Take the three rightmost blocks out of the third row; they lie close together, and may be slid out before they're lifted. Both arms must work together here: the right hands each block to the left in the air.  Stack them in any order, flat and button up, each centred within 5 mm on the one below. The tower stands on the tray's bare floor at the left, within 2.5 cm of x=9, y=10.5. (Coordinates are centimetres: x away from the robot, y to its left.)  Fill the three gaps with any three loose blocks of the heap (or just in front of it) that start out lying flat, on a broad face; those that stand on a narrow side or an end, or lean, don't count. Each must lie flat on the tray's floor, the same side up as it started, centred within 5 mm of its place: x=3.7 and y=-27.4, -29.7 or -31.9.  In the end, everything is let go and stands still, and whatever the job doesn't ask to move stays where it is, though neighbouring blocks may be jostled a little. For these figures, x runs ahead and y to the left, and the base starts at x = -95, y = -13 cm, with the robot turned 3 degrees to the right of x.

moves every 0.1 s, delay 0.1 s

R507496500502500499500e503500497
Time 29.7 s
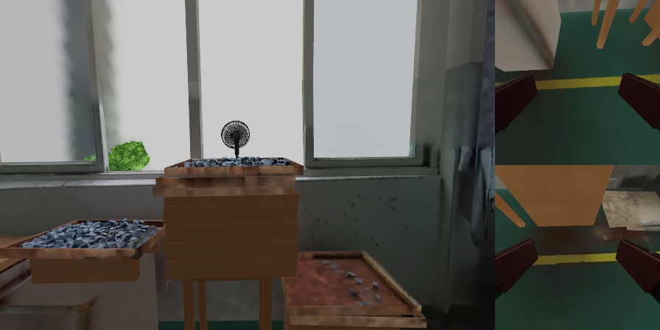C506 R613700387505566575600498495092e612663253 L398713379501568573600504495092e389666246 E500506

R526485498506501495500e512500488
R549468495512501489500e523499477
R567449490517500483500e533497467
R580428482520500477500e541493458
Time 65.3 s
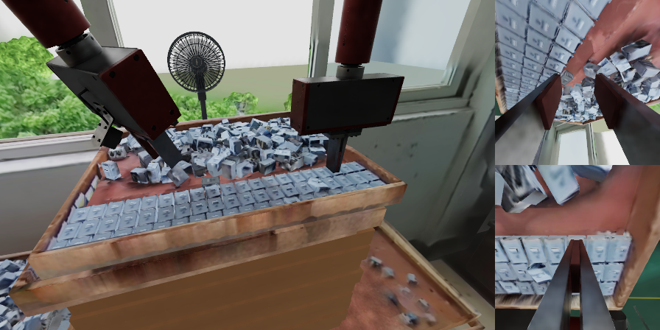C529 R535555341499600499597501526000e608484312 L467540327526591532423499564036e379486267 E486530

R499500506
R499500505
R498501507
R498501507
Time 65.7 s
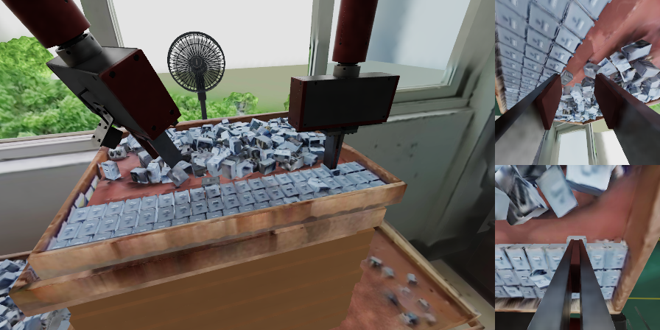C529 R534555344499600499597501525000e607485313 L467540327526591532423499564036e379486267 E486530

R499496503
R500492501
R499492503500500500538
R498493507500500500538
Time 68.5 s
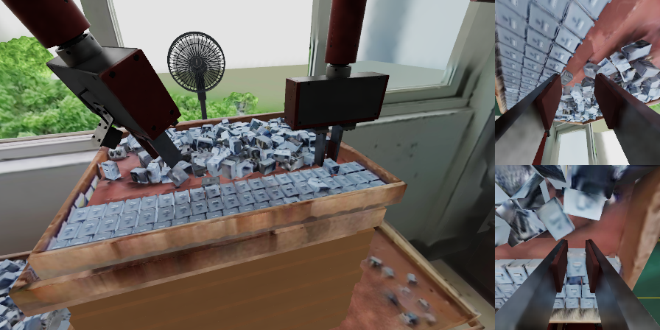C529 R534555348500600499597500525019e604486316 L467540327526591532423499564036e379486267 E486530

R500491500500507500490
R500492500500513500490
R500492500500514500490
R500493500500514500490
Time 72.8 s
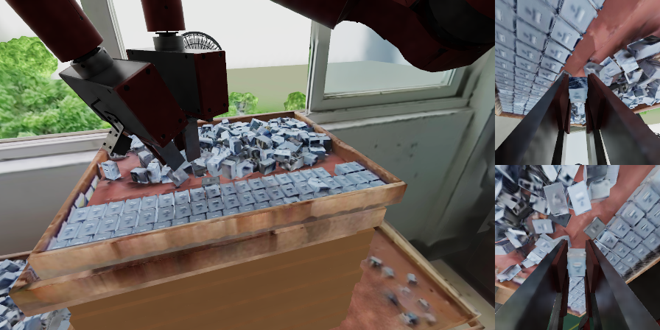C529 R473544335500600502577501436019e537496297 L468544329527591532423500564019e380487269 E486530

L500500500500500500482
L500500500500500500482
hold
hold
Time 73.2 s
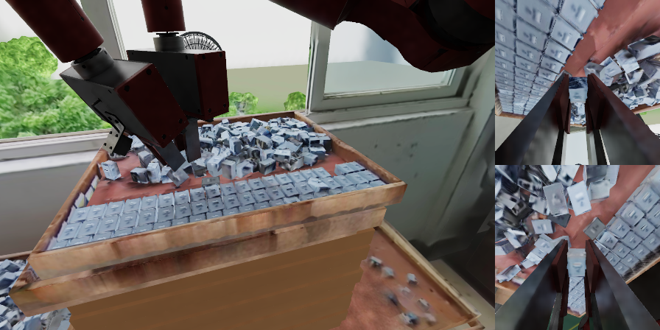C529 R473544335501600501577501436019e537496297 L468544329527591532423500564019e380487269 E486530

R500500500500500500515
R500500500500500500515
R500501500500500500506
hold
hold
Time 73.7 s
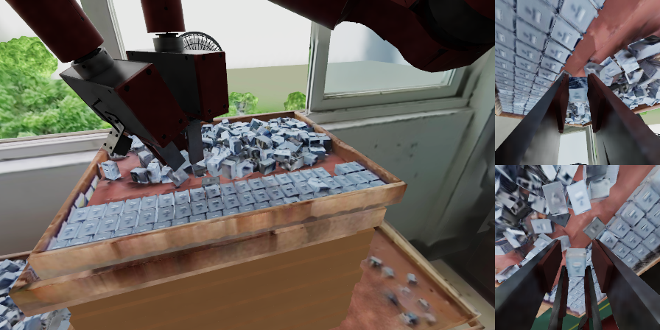C529 R473544334501600501577500436033e537497297 L468544329527591532423500564019e380487269 E486530

hold
R501496502 L498496498
R503492504 L497493496
R504492505 L496491495
R504492505 L496491495
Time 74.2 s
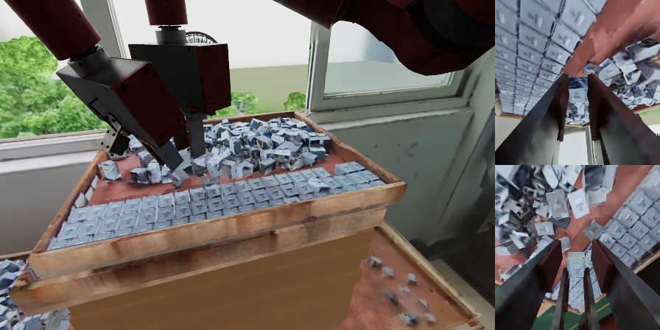C529 R474542336500600501577501436033e535497297 L467543328526591532423499564019e380487269 E486530

R502495503 L498494497
hold
Re504497502
Re505497502
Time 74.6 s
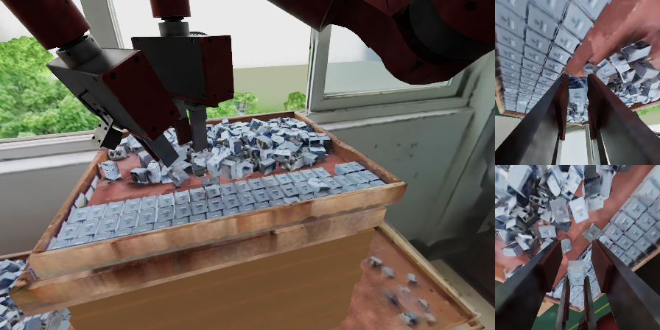C529 R475540337501600502577501436033e533499296 L467541328526591532423499564019e379486268 E486530

Re504496500
Re505497503 L498501500500501500490e498501501
Re505497503 L492503500499505501490e491505502
Re505497501 L484505500499510501490e484509504
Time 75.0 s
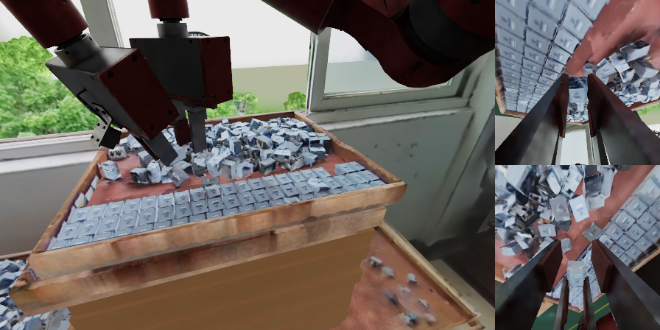C529 R474540336501600502577501436033e534499297 L466541327526591532425499566019e377487268 E486530

Re504497500 L478508501499514501490e476513505
Re504496500 L474509501499516501490e472517506
Re504496500 L472511500499518500490e470520506
L469513499499519499490e468522504
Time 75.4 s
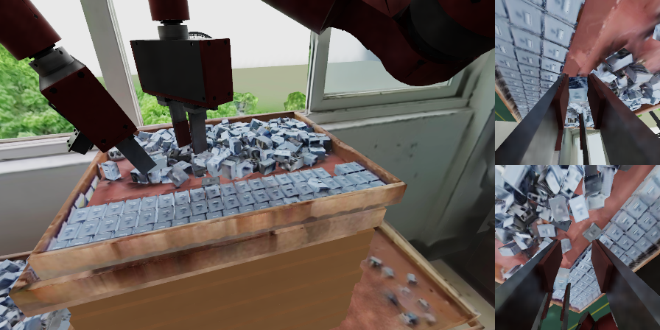C530 R474540339501600501577500436033e533498299 L455543330531592524442498581019e367492273 E486530

L470514498499519499490e470523503
L472513498500517499490e473522502
L476512498500514499490e477519500
L482510498500511499490e483515499
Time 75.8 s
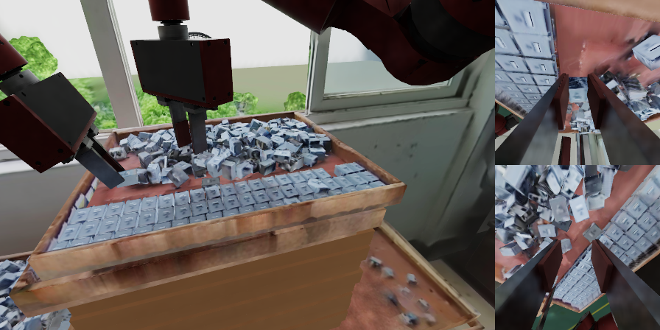C530 R474540339501600501577500436033e533498299 L443549330537592514467499594019e355500275 E486530

L489506499500506499490e490510499
L496502500e496504499
hold
hold
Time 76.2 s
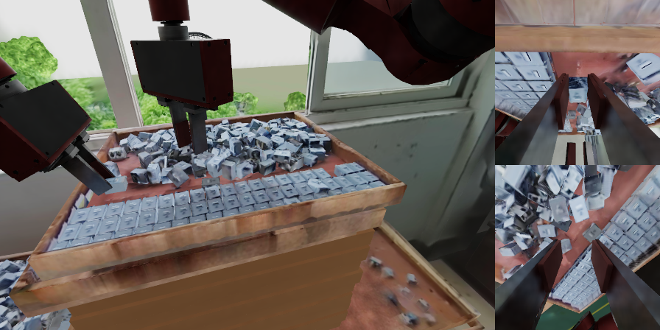C530 R474540339501600501577500436033e533497300 L440551329539591511474499597019e351504275 E486530

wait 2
R502499501500499500500e506496503
R507497505500496500500e513492507
R514495510501493500500e520488510
R522493513501490500500e530483512
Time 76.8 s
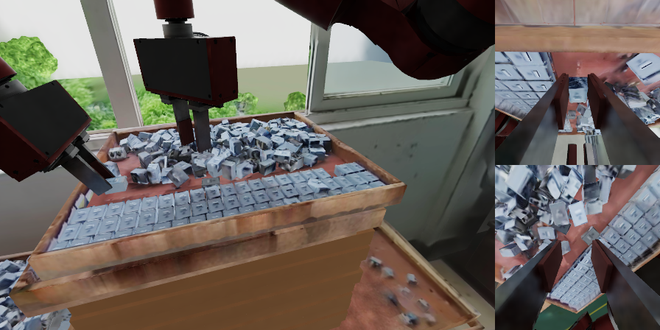C530 R476539340501600502579500439033e537496301 L440551329539591511474499597019e351504275 E486530

R531492516501487500500e538481515
R537493517501485500500e544480517
R542495515501483499500e548482516
R548496514500481499500e554483516
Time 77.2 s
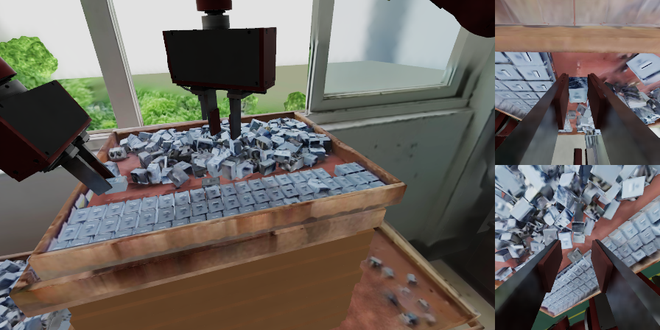C530 R489537346501600503590500457033e553489307 L440551329539591511474499597019e351504275 E486530

R551499511500480499500e558485514
R554503508499480500500e561487512
R555506504499481500500e562490509
R554509500499481500500e561494506
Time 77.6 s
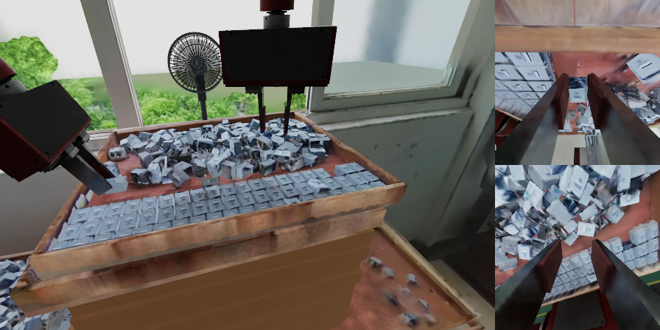C530 R511538349502600503599499487033e577483312 L440551329539591511474499597019e351504275 E486530

R549512496498482500500e556498504
R546513493498484501500e552500502
R540513492498485501500e546502500
R532512492498488501500e537503499
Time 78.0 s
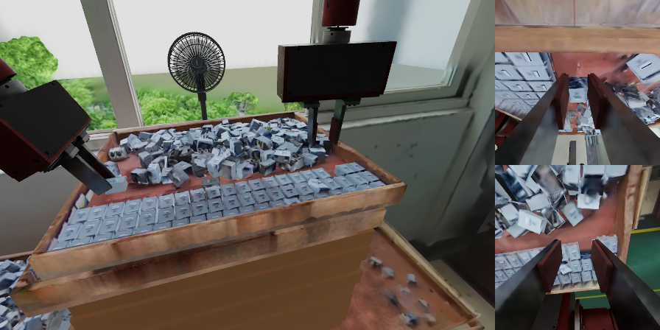C530 R531543347501600501599499514033e600482313 L440551329539591511474499597019e351504275 E486530

R523509493499492500500e527503499
R514505496500495500500e515502499
R505502499e506500499
hold
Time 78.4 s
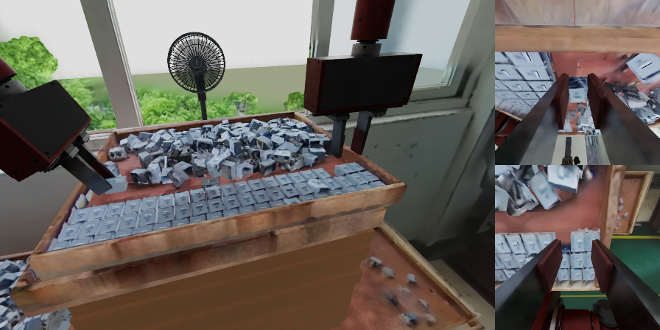C530 R540547344500600500597500524033e610483313 L440551329539591511474499597019e351504275 E486530

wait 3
R500501500 L500501500
R500502500 L500502500
hold
R500502500 L499502500
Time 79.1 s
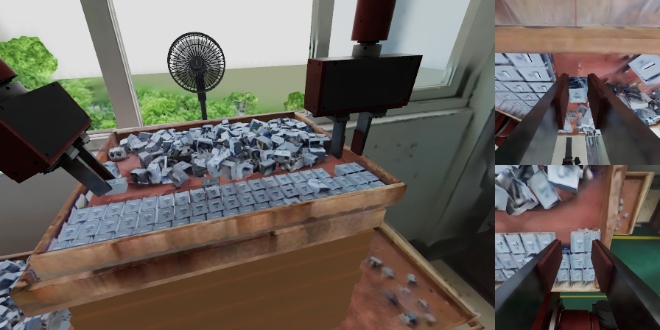C530 R540547344500600500597500525033e610483312 L440552329539591511475499597019e351504275 E486530

R500503500 L500503500
hold
R500502500 L500501500
R500502500 L499502500
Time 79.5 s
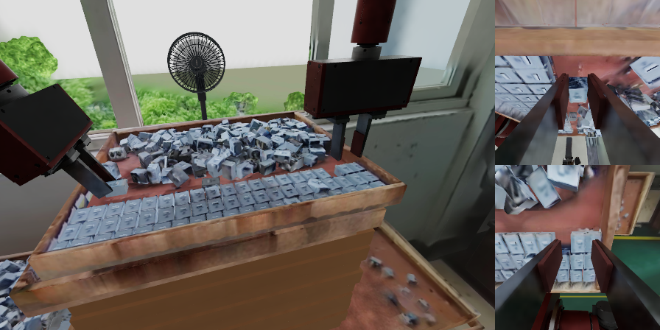C530 R539548344500600500597500525033e610483312 L440553329539591511475499597019e350504275 E486530

L500502500
L500502500
L500503500
hold
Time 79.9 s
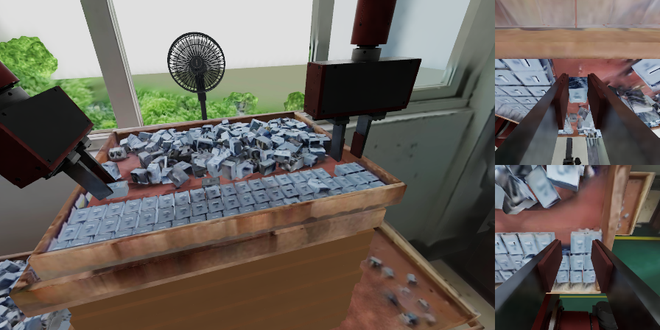C530 R539548344500600500597500525033e610483313 L440553329539591511475499597019e350505275 E486530

L500501500
L500502500
hold
hold
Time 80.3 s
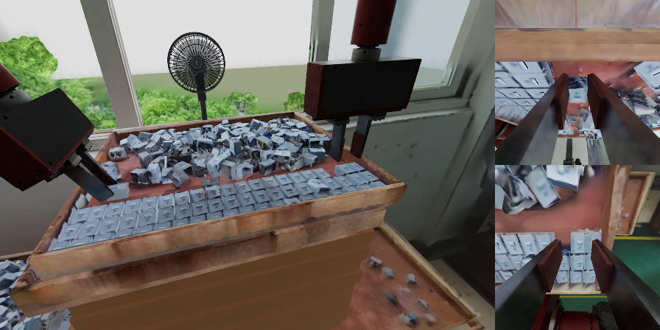C530 R539548344500600500597500525033e610483313 L440554329539591511475499597019e350505275 E486530

hold
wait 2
R501505500500500500467
R501510499500500500467
R501511499500500500490 L497500501
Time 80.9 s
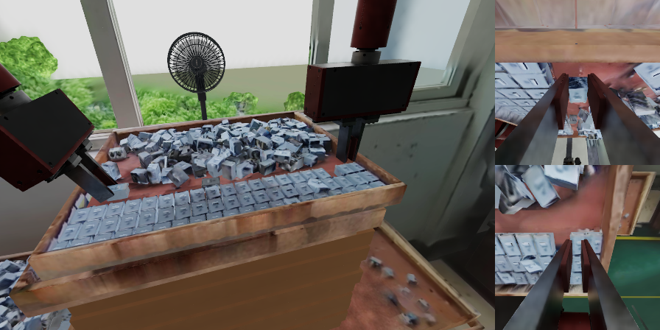C530 R540550344500600500597500525005e611484313 L440554329539591511475499597019e350505275 E486530

R501510500 L494501503
R501507500 L496501502
R501504500 L499502500
R500503500 L500502500
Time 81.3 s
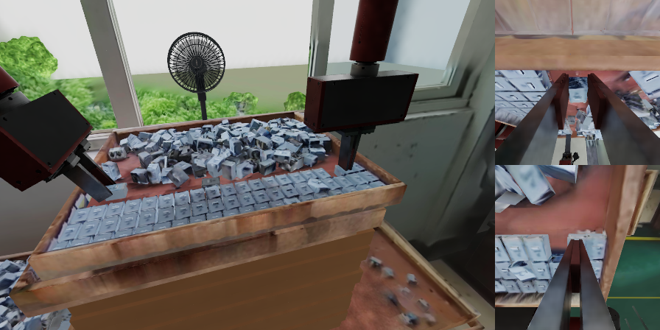C530 R540554344500600500597500525000e612484313 L438555330539591511475499597019e349506275 E486530

R500504500 L500502500
R499502503 L500502500
R498500507 L500502500
R498500508 L500501500500500500515
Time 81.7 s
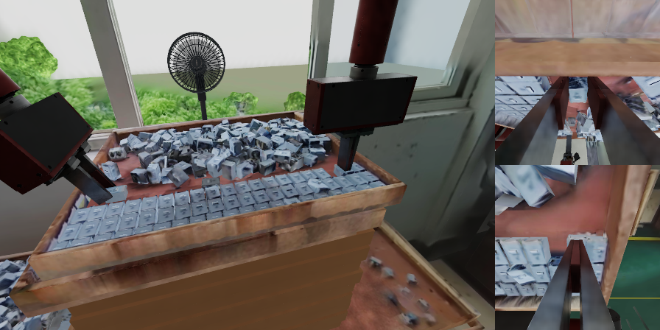C530 R540554345500600500597500525000e612485314 L438556329539591511475499597019e349506275 E486530

R498500508 L500500500500500500515
R498501508 L500500500500500500506
R498501508
R499500504
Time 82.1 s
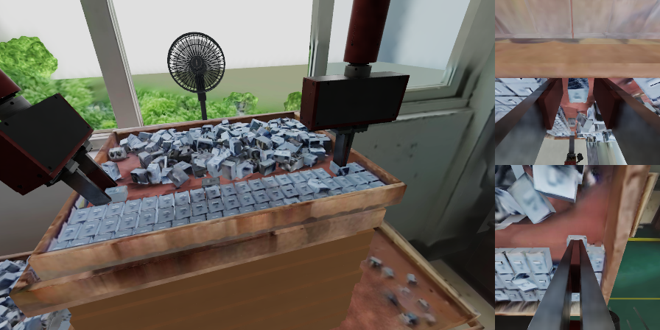C530 R539554348500600500597500524000e611486316 L438556329539591511475499597034e349506275 E486530

R500496501 L499495500
R500492501 L497491499
R499491504499500500533 L496489499
R498492507500500500533 L496489499
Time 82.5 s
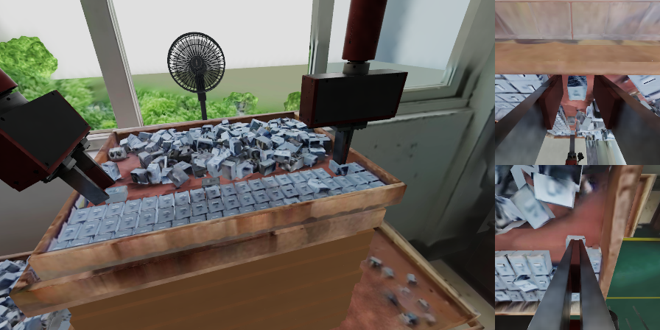C530 R539553350500600500597500524009e609486316 L438554329539591511475500597033e349506275 E486530

R498493507500500500515 L495489499
R498492507 L495489498
R499495505 L498493499
L500497500
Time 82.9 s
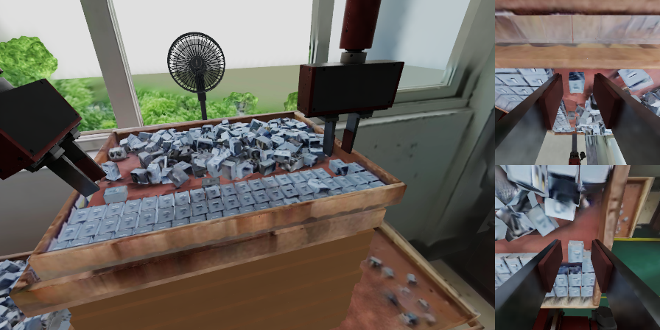C530 R538550352500600499597500524033e607486317 L436550329539591511474500597033e349504274 E486530

hold
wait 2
R501505500500503500500 L505498500500498500500
R502509500501506500500 L510495500500495500500
R501509500501504500500 L513494501500494500500
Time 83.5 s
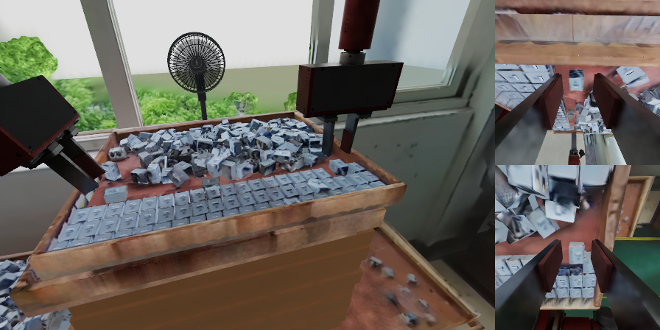C530 R538551352500600500598500522033e607486317 L436549329539591512472500596033e349504273 E486530

R500508500 L513494501500495500500
R500507500 L513494501500495500500
R500507500 L512494500500494500500
R500507500 L513494500500494500500
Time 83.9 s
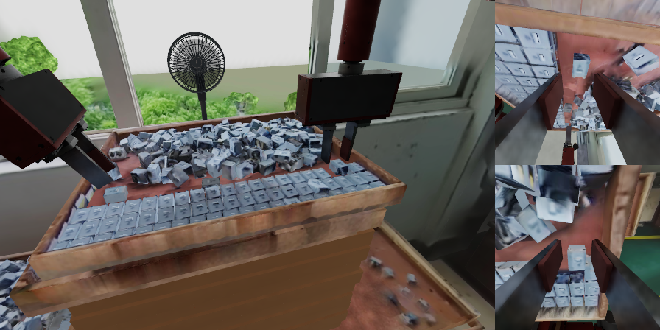C530 R538554352500600500598500520033e608486317 L442546329538591515464500593033e353500273 E486530

R500506500 L513494501500495500500
R501503500500500500467 L513494501500495500500
R500500500500500500467 L513494501500494500500
R500500500500500500481 L513494501500494500500
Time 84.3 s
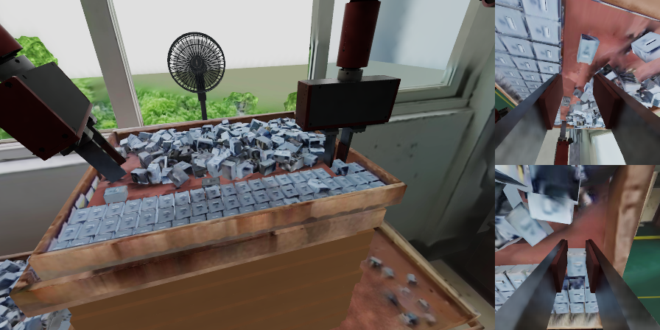C530 R538556352500600500598500520019e608487318 L447544329537591518456500590033e358496272 E486530

R500500500500500500481 L512495500500494500500
R500499501500500500481 L513495500500495500500
L513494501500495500500
R500495500 L513494501500494500500
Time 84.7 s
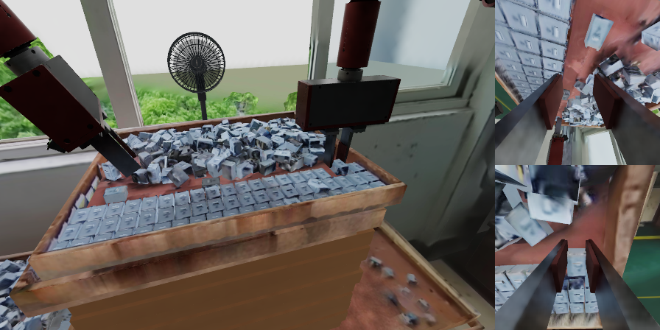C530 R538556352500600500598500520019e608487318 L452542329535591521448500586033e363492271 E486530

R500491500 L512494500500494500500
R500489500 L512494500500495500500
R500490500 L512495501500495500500
R500493500 L508497501500497500500
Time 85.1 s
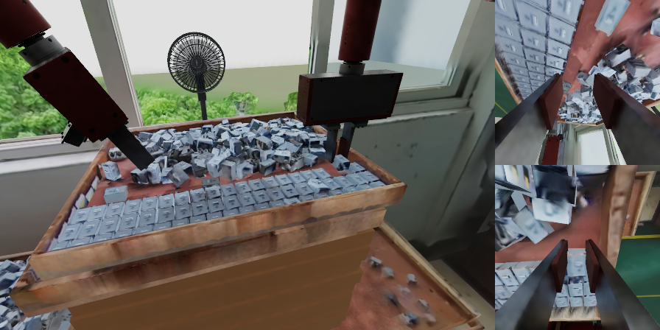C530 R539554353500600500598500519019e608486317 L458539330533591524441501581033e368489270 E486530

R500494500500506500490 L504498500500496500500
R500493500500513500490 L503498500500494500500
R500492500500514500490 L503498500500495501500
R500492500500514499490 L503498500500495500500
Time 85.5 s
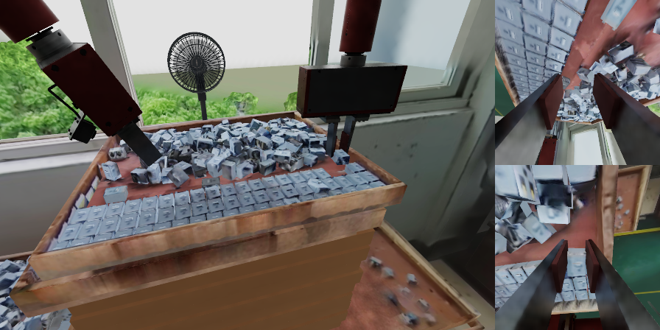C530 R539551353500600500600500507019e607485316 L459538330532591526435501576033e371487269 E486530

R500492500500514499490 L504499500500494500500
R499493500500513500490 L503499501500494500500
R500495500500508500490 L502499500500497500500
R500495500500507500490 L502498500500497500500
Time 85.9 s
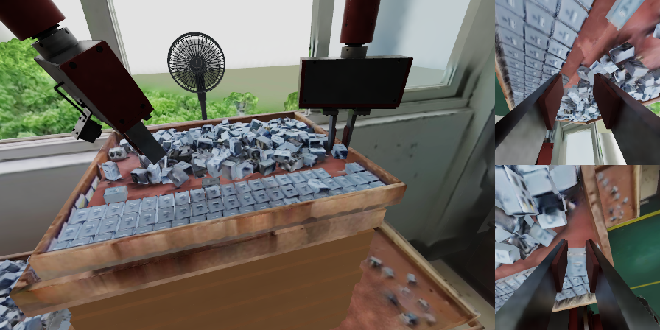C530 R539548353501600500599499488019e605483313 L461538330530591528430501571033e374484267 E486530

R500495500500509500490 L502499500500496500500
R500495500500509500490 L502499500500497500500
R500497500500505500490 L503499500500496500500
L503499500500494500500
